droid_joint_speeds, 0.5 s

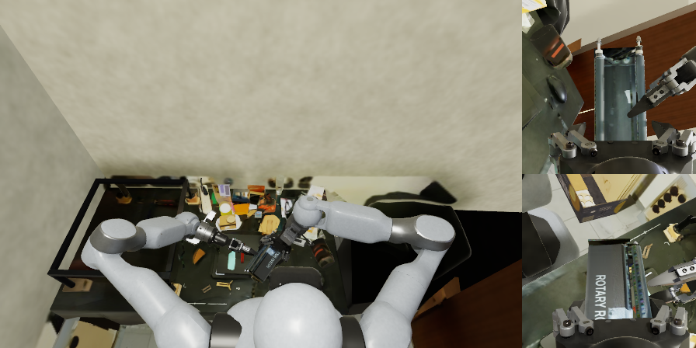R joints 35 51 -68 113 25 -6 -66, 325 36 258, -17 45 -87, 52 79 31, 79. L joints -45 -39 119 -92 -111 28 67, 343 81 250, -30 -92 -25, -34 -14 93, 89. Camera -99 58 1276, 64 0 -77, 1 -100 0

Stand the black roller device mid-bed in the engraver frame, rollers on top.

[0.00, 0.00, 0.00, 0.00, 0.00, 0.00, 0.00, 0.39, 0.00, -0.10, 0.05, -0.08, -0.14, -0.10, -0.11, 0.00]
